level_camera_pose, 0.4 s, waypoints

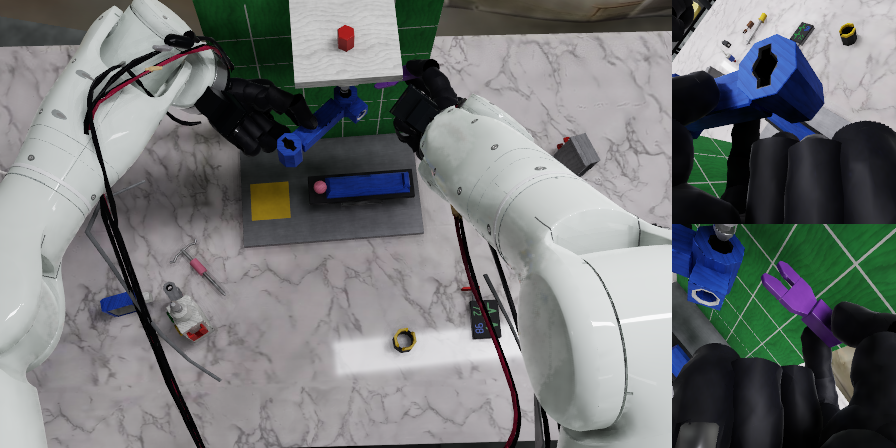R 104 804 449, -25 0 97, 4 -100 0, 10, tips -8 -149 191, 1 -155 181, -30 -137 94, -13 -136 82, 2 -128 80. L -30 836 383, 96 -2 -27, 1 100 -2, 19, tips -29 152 184, -20 169 179, -29 139 85, -18 136 76, 1 130 70. Camera 1124, 0 96 29, 100 0 0
R526701362475500597504400500010t500500500i500500500m500500500r500500500l500500500 L493709346596498473501600498019t500500500i500500500m500500500r500500500l500500500

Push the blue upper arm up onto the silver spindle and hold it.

R526701362475500597504400501000 L492706346596497472502600498000
